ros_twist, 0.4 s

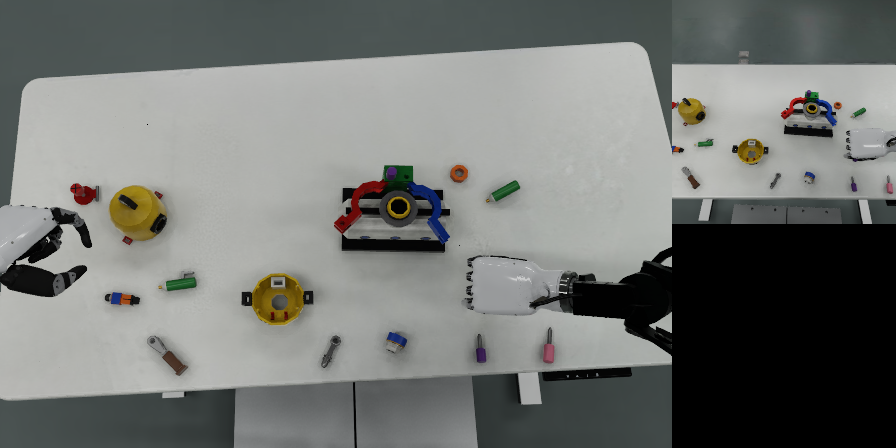R 319 -207 35, -19 3 -98, 17 99 0, 13, tips -41 131 185, -46 166 205, -49 122 151, -69 128 142, -89 134 133. L 349 346 220, -1 -65 -76, 99 -12 9, 23, tips 37 99 198, 41 158 210, 44 111 155, 65 115 148, 87 119 142. Camera 158 27 959, 30 0 -95, 0 -100 0

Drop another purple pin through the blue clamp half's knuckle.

right_twist: {linear: {x: 0.001, y: 0.002, z: 0.014}, angular: {x: 0.00, y: 0.00, z: 0.00}}
right_gripper: {position: 0.000}
right_thumb: {thumb_x: 0.000, thumb_y: 0.000, thumb_z: 0.000}
right_index: {index_x: 0.000, index_y: 0.000, index_z: 0.000}
right_middle: {middle_x: 0.000, middle_y: 0.000, middle_z: 0.000}
right_ring: {ring_x: 0.000, ring_y: 0.000, ring_z: 0.000}
right_little: {little_x: 0.000, little_y: 0.000, little_z: 0.000}
left_twist: {linear: {x: 0.000, y: 0.000, z: 0.000}, angular: {x: 0.00, y: 0.00, z: 0.00}}
left_gripper: {position: 0.025}
left_thumb: {thumb_x: 0.000, thumb_y: 0.000, thumb_z: 0.000}
left_index: {index_x: 0.000, index_y: 0.000, index_z: 0.000}
left_middle: {middle_x: 0.000, middle_y: 0.000, middle_z: 0.000}
left_ring: {ring_x: 0.000, ring_y: 0.000, ring_z: 0.000}
left_little: {little_x: 0.000, little_y: 0.000, little_z: 0.000}
